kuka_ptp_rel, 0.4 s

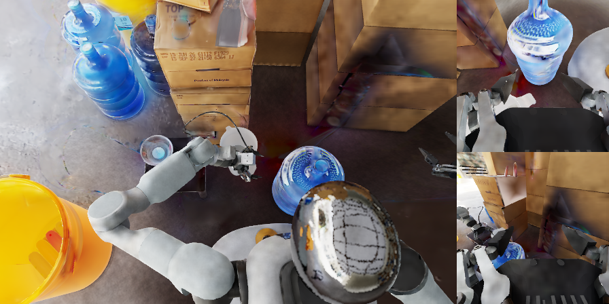R joints -119 54 122 121 64 -36 -57, 299 -443 735, 89 38 -27, 40 -92 3, 92. L joints 0 -37 55 -100 -34 5 44, 385 -2 373, -5 -77 -63, -98 17 -13, 84. Camera 33 169 1514, 35 -4 -94, -10 -99 0

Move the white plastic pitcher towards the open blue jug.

L: PTP_REL {A1 -10.55, A2 -4.01, A3 5.97, A4 4.90, A5 13.88, A6 9.27, A7 11.86}
